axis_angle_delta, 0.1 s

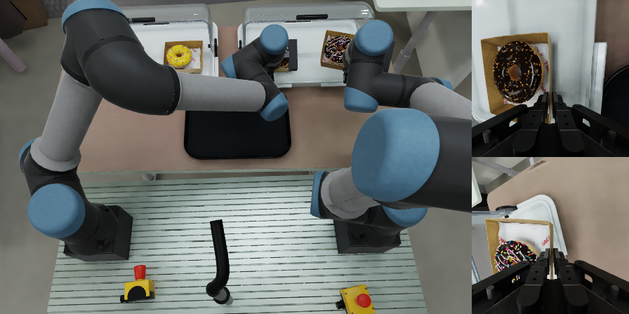R 434 -364 163, 44 -13 -89, -85 24 -46, 7. L 536 -141 44, 41 -4 -91, -91 1 -41, 7. Camera -225 -24 975, 42 1 -91, -2 -100 -2

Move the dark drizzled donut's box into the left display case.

right position: 0.0 0.0 0.0; rotation: -0.18 0.97 0.15 0.1; gripper: 0.7
left position: -0.1 0.2 -0.3; rotation: 0.33 0.88 -0.35 0.2; gripper: 0.8
